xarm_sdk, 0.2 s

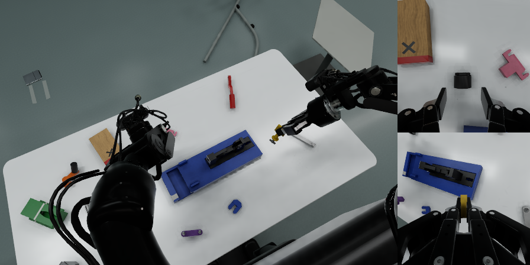R 341 -210 150, 26 49 -83, 32 -86 -40, 10. L 503 168 61, 33 4 -94, 11 -99 0, 54. Camera 136 167 847, 40 -20 -89, -45 -89 0
right.set_servo_cartesian([340.8, -210.2, 149.8, -154.1, -22.2, 9.9])
right.set_gripper_position(100)
left.set_servo_cartesian([502.7, 168.5, 60.9, -179.7, -19.6, 6.2])
left.set_gripper_position(521)

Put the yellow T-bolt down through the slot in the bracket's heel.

right.set_servo_cartesian([348.7, -204.5, 148.1, -158.0, -24.5, 19.9])
right.set_gripper_position(0)
left.set_servo_cartesian([502.7, 168.7, 60.8, -179.8, -19.6, 6.3])
left.set_gripper_position(524)
